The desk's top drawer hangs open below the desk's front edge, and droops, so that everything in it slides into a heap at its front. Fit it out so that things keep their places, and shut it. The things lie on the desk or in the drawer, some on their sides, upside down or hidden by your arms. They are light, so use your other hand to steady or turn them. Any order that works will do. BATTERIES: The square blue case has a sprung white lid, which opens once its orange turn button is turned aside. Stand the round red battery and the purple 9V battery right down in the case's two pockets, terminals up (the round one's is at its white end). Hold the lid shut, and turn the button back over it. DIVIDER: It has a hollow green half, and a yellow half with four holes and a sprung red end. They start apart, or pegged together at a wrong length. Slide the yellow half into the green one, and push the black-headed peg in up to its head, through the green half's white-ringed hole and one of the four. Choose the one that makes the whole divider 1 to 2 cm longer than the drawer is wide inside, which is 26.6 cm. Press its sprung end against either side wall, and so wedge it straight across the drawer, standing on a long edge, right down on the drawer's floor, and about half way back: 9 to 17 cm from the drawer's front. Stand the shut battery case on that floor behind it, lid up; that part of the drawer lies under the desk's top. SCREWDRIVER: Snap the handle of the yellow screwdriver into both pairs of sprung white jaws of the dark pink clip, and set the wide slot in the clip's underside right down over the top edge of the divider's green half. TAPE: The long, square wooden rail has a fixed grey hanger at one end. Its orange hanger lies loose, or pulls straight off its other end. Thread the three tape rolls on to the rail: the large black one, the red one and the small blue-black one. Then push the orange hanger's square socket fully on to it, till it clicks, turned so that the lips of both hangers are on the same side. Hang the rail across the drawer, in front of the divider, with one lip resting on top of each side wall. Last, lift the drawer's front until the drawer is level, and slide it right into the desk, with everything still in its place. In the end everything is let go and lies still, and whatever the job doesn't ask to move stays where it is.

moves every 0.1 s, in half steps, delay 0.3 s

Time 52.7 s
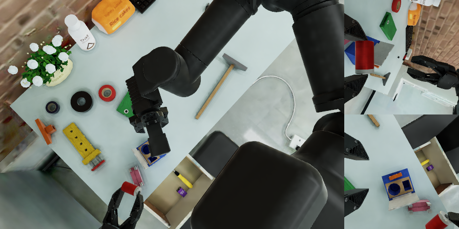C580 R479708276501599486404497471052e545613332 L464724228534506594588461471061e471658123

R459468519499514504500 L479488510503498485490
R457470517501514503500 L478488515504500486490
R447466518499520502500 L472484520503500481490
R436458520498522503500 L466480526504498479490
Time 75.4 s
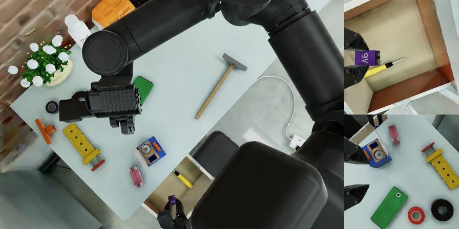C580 R465693280498600496491504600037e527607320 L498786209497583556594483530026e476665126

L507456507511508498490
L512456510509508497490
L517440518515510495490
L516428523518510495490
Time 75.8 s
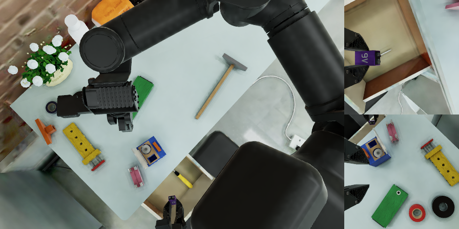C580 R465693281499600496493504600037e526607320 L498773211503575566596480518026e471658122

L515452514512506496490
L515452514512506496490
L518438519515508495490
L518428524518510495490
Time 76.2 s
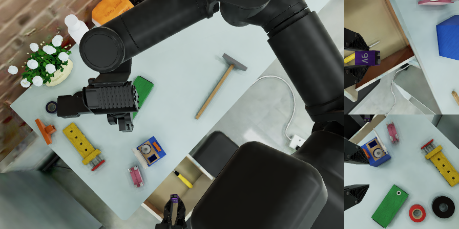C580 R465693281499600496493504600037e526607320 L500762214509568573597476510026e467653121

L515452517512506496490
L513452516511506495490
L517438521513508494490
L516428523518508495490
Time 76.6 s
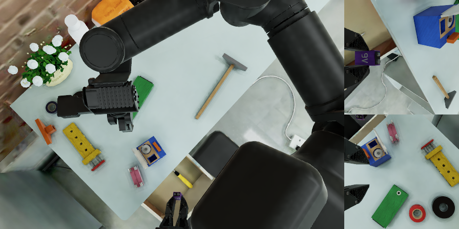C580 R465693281499600496493504600037e526607320 L503751218515560578596473502026e464649121

L513450516512506496490
L511452517511506498490
L510440525514508497490
L509430530517508497490
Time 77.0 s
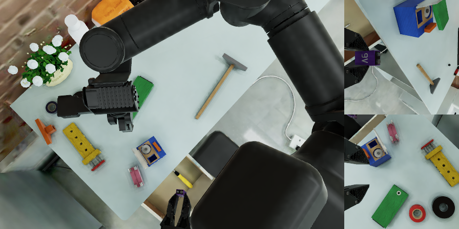C580 R465693281499600496493504600037e526607320 L505739222521552583595470495026e461645121

L505450522514504497490
L496456531512502500490
L489450543513502502490
L483438551515502503490
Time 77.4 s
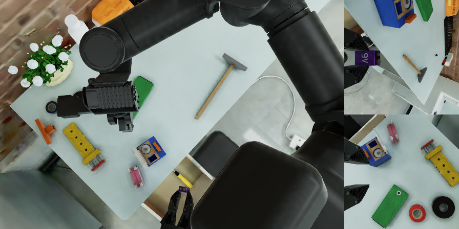C580 R465693281499600496493504600037e526607320 L507728226526544586594469488026e458642121

L488460533509502501490
L479470539507498504490
L467474550507496507490
L459466562510494507490
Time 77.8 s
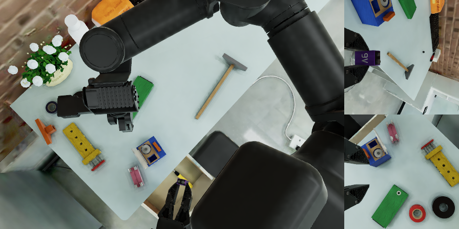C580 R465693281499600496493504600037e526607320 L505719234527537589594471484026e456641122

L471476543507496504490
L470484542504494508490
L459490552503492509490
L450484561505490511490
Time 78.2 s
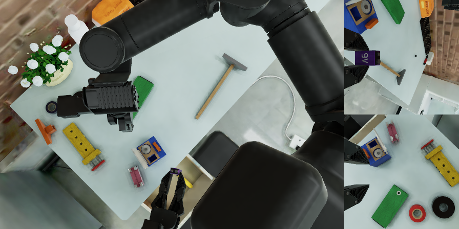C580 R465693281499600496493504600037e526607320 L499714242523535591596476485026e455642123

L464486543504492508490e513524502
L465488542503492507490e515526503
L458492549503492507490
L450486558503490509490
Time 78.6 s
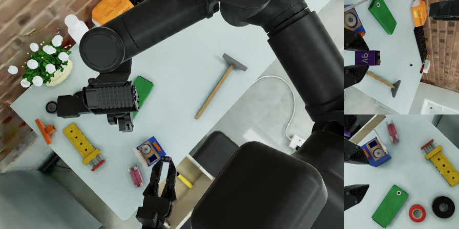C580 R465693281499600496493504600037e526607320 L491713252516534593598482490026e456646125

L464488543503492507490
L464488543504492508490
L457490551503492509490
L451488556503490509490
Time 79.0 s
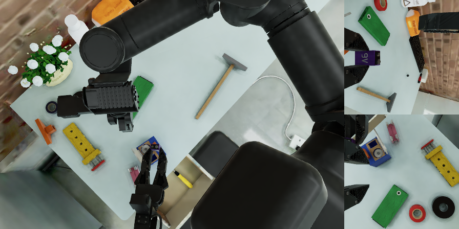C580 R465693281499600496493504600037e526607320 L483712261509535593599487495026e458652126

L463490542503492507490
L470492535503494507490
L469494532503494507490
L472492532504494505490
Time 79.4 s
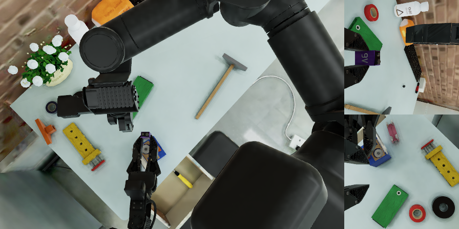C580 R465693281499600496493504600037e526607320 L476710270502534594600493500026e460659130

L476494525502496504490
L482494520501496503490
L485494516501496503490
L487494516
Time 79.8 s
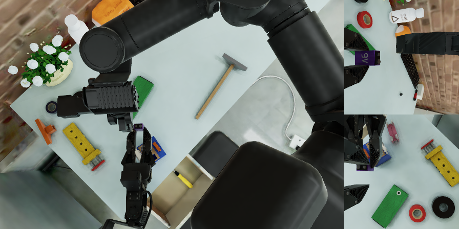C580 R465693281499600496493504600037e526607320 L471710276497532595600497504026e460663134

L488494514502498504490
L488496514e510514507
L490498512e512514508
L492498509502498501490
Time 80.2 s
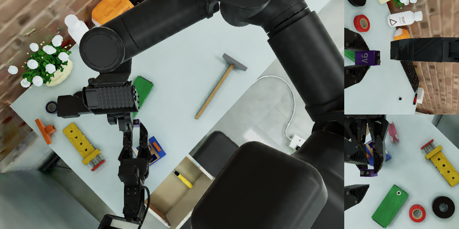C580 R465693281499600496493504600037e526607320 L468709278495532595600499506026e461665136

L496500502
L500500500
hold
hold
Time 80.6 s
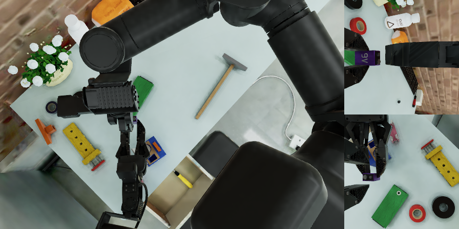C580 R465693281499600496493504600037e526607320 L466709280494531595600500506026e462667137

R503518499
R504532501
R507536497498502499500
R504520498
R503516499
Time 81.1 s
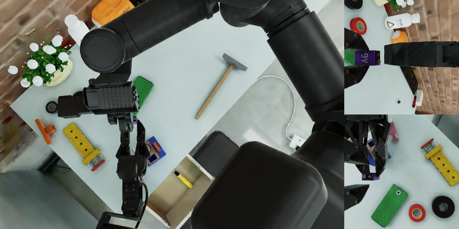C580 R465694281499600496492504600037e526608320 L466709280494531595600500506026e462667137

R502518501
R503520499
R503516499
R502516501
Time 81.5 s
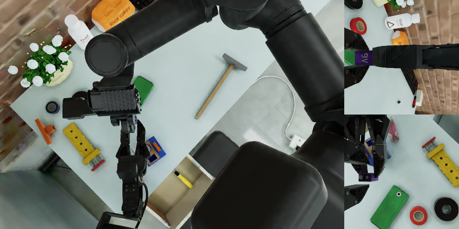C580 R466699281499600496493504600037e527611320 L466709280494531595600500507026e462667137

R502516501500502500500
R502514501
R502508501500502500462
R502504501500502500462
